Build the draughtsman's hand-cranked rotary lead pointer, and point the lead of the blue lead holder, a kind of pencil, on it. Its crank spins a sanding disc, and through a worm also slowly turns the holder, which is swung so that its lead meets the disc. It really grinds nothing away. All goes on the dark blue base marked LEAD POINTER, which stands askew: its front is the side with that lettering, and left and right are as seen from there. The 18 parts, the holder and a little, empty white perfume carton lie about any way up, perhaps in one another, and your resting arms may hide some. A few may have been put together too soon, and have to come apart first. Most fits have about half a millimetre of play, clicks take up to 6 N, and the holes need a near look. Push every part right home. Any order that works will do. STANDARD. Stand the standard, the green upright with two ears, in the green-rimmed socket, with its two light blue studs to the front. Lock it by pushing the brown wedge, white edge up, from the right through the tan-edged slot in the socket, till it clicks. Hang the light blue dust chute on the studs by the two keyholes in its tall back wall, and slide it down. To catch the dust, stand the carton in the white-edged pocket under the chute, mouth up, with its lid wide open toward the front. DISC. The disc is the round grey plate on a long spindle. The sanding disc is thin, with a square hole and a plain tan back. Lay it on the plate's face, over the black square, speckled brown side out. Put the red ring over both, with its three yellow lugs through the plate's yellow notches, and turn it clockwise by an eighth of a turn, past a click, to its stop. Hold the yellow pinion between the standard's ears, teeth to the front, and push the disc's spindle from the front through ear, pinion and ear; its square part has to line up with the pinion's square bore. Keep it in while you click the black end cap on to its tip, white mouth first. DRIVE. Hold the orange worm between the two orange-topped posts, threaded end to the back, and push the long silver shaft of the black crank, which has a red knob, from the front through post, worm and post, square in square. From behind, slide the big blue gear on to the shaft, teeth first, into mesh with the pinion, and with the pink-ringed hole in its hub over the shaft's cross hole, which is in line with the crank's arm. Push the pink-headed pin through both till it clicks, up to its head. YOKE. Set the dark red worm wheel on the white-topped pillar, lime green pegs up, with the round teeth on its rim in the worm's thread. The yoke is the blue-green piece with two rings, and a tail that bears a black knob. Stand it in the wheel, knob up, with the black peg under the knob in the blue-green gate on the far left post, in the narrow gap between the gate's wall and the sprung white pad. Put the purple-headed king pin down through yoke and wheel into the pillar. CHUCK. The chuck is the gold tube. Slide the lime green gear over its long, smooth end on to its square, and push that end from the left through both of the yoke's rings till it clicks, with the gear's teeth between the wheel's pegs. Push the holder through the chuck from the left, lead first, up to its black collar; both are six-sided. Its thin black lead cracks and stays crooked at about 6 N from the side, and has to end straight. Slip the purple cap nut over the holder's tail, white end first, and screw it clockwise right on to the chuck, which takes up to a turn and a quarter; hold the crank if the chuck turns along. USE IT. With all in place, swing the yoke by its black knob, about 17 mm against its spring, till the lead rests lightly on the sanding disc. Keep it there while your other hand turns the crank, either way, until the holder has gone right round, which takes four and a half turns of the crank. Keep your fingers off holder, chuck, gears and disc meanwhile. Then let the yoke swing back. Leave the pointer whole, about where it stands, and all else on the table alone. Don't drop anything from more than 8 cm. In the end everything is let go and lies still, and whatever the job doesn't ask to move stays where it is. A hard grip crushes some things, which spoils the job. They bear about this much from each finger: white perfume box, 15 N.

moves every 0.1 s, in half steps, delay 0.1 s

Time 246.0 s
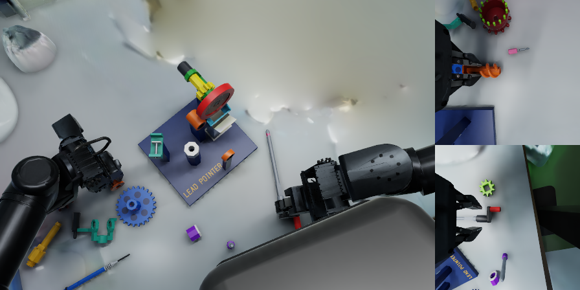C576 R539715264483598494402483486046e623619276 L432723281501600500582500558019e414632211

R496512499499500502500
R497512497
R501514496
R501514496
R501512496499500502500
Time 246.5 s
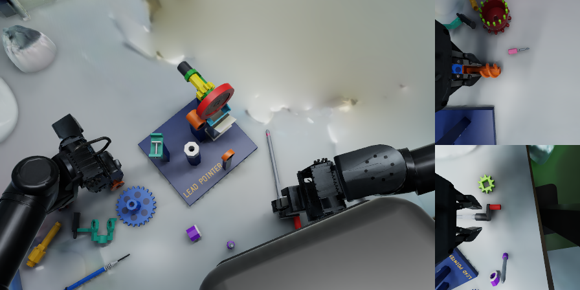C576 R538718264482598494403481486046e622621276 L432723281501600500582500558019e414632211

R501512496
R504514495
R501514496
R501514496
R501514496
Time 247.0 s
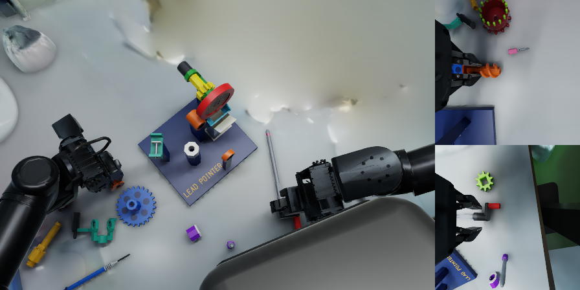C576 R537720264481598494403480486046e621622276 L432723281501600500582500558019e414632211

R502514494
R502514494
R503514497
R503514497
R501516496
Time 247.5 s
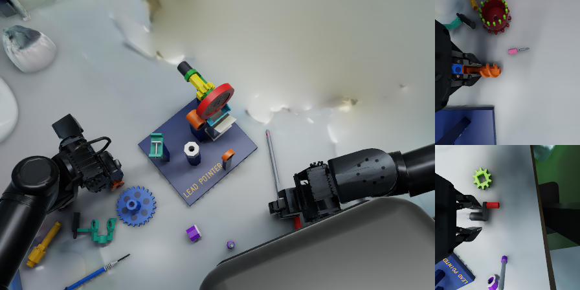C576 R537723264481598494403480486046e620623276 L432723281501600500582500558019e414632211

R501510496
R503506499
R504504499
R504502499
R505502498
R505502498
R503502499
